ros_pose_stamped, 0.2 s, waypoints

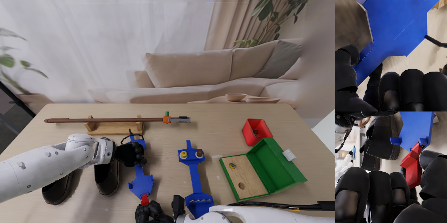R 262 69 63, 65 25 -71, 30 -95 -6, 23, tips -9 -134 200, 9 -163 201, -4 -124 119, -5 -129 104, 21 -117 96. L 437 128 29, 2 0 -100, 37 -93 1, 26, tips -16 138 204, 4 168 192, -4 128 108, 4 136 94, 15 128 80. Camera 161 -10 622, 70 1 -72, 0 -100 -1
right_pose: {position: {x: 0.2622, y: 0.0689, z: 0.0635}, orientation: {x: -0.917, y: -0.129, z: -0.368, w: 0.086}}
right_gripper: {position: 0.0227}
right_thumb: {thumb_x: -0.0093, thumb_y: -0.1339, thumb_z: 0.2002}
right_index: {index_x: 0.0089, index_y: -0.1632, index_z: 0.2007}
right_middle: {middle_x: -0.0039, middle_y: -0.1235, middle_z: 0.1195}
right_ring: {ring_x: -0.0048, ring_y: -0.1290, ring_z: 0.1039}
right_little: {little_x: 0.0206, little_y: -0.1174, little_z: 0.0964}
left_pose: {position: {x: 0.4369, y: 0.1281, z: 0.0287}, orientation: {x: 0.982, y: 0.190, z: 0.007, w: 0.003}}
left_gripper: {position: 0.0263}
left_thumb: {thumb_x: -0.0157, thumb_y: 0.1383, thumb_z: 0.2035}
left_index: {index_x: 0.0044, index_y: 0.1677, index_z: 0.1921}
left_middle: {middle_x: -0.0039, middle_y: 0.1275, middle_z: 0.1077}
left_ring: {ring_x: 0.0044, ring_y: 0.1361, ring_z: 0.0941}
left_little: {little_x: 0.0147, little_y: 0.1280, little_z: 0.0800}

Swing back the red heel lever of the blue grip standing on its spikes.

right_pose: {position: {x: 0.2613, y: 0.0685, z: 0.0624}, orientation: {x: -0.918, y: -0.130, z: -0.365, w: 0.079}}
right_gripper: {position: 0.0417}
right_thumb: {thumb_x: -0.0196, thumb_y: -0.1250, thumb_z: 0.2032}
right_index: {index_x: 0.0011, index_y: -0.1764, index_z: 0.2075}
right_middle: {middle_x: -0.0038, middle_y: -0.1235, middle_z: 0.1196}
right_ring: {ring_x: -0.0047, ring_y: -0.1289, ring_z: 0.1040}
left_pose: {position: {x: 0.4385, y: 0.1272, z: 0.0287}, orientation: {x: 0.981, y: 0.194, z: 0.012, w: 0.004}}
left_gripper: {position: 0.0427}
left_thumb: {thumb_x: -0.0224, thumb_y: 0.1346, thumb_z: 0.2044}
left_index: {index_x: 0.0004, index_y: 0.1743, index_z: 0.1958}
left_little: {little_x: 0.0148, little_y: 0.1280, little_z: 0.0801}
